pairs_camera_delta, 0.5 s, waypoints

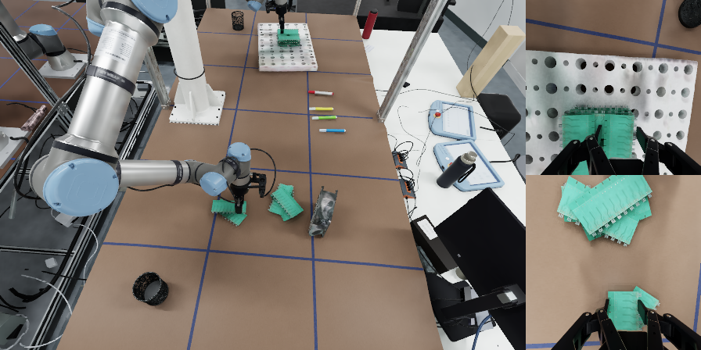R -95 128 1111, -6 66 75, -2 75 -66, 60. L 127 -975 1801, 9 52 85, -3 -85 52, 71. Camera 1004, 1 -58 -82

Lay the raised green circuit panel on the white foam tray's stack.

R: position x=+27 y=-120 z=-26 rotation rx=+1.9 ry=+8.9 rz=+12.4 grip=-33 | L: position x=-6 y=+32 z=-122 rotation rx=+0.4 ry=+8.4 rz=+12.8 grip=+17
